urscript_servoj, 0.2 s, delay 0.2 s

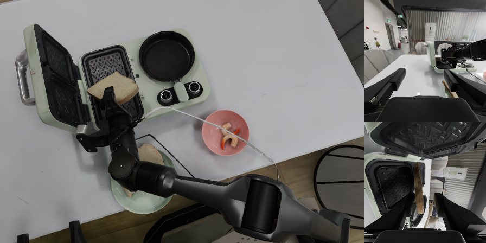R joints 56 133 -108 -78 52 10, 448 104 142, 92 3 -40, 40 0 92, 40. L joints -5 -2 3 3 6 -2, 183 287 187, 100 -4 -5, -4 -100 -2, 84. Camera 175 12 763, 26 -8 -96, -29 -96 1
servoj([0.9732, 2.3192, -1.8849, -1.3540, 0.9032, 0.1683]) # right
rq_move(134) # right
servoj([-0.0933, -0.0299, 0.0533, 0.0458, 0.0972, -0.0373]) # left
rq_move(0) # left

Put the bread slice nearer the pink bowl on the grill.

servoj([0.9894, 2.3243, -1.8185, -1.4051, 0.9113, 0.2665]) # right
rq_move(44) # right
